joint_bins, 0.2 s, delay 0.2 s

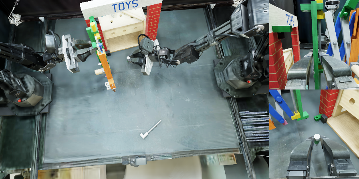R joints -10 17 43 13 -38 -7, 112 12 68, 28 87 -40, 95 -30 1, 12. L joints 27 -5 75 17 -84 -7, 100 136 212, 16 -97 20, -99 -16 4, 9. Camera -290 14 818, 32 -2 -95, -8 -100 -1

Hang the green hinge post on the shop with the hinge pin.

128 128 128 129 128 127 0 134 129 127 136 128 126 0
